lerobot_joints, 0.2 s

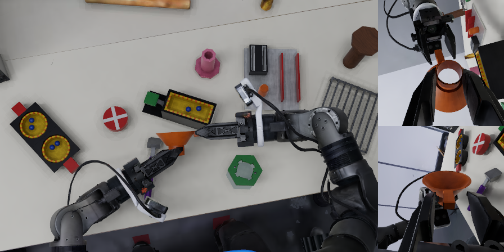R joints -42 -41 19 24 97 70 30, 291 -32 121, 16 98 -13, 23 -17 -96, 32. L joints -16 33 -5 0 84 -56 22, 267 25 110, 39 -92 1, 26 10 -96, 29. Camera 77 36 958, 26 -5 -96, -20 -98 0
{"right_j1.pos": -42.3, "right_j2.pos": -41.1, "right_j3.pos": 18.7, "right_j4.pos": 24.0, "right_j5.pos": 97.3, "right_j6.pos": 70.1, "right_j7.pos": 29.7, "right_grip.pos": 39, "left_j1.pos": -15.9, "left_j2.pos": 32.6, "left_j3.pos": -5.5, "left_j4.pos": 0.2, "left_j5.pos": 84.0, "left_j6.pos": -56.5, "left_j7.pos": 22.5, "left_grip.pos": 35}

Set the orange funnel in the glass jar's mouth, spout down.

{"right_j1.pos": -42.1, "right_j2.pos": -41.0, "right_j3.pos": 18.3, "right_j4.pos": 23.4, "right_j5.pos": 98.4, "right_j6.pos": 70.1, "right_j7.pos": 28.9, "right_grip.pos": 39, "left_j1.pos": -15.9, "left_j2.pos": 32.6, "left_j3.pos": -5.5, "left_j4.pos": 0.2, "left_j5.pos": 84.0, "left_j6.pos": -56.5, "left_j7.pos": 22.5, "left_grip.pos": 19}
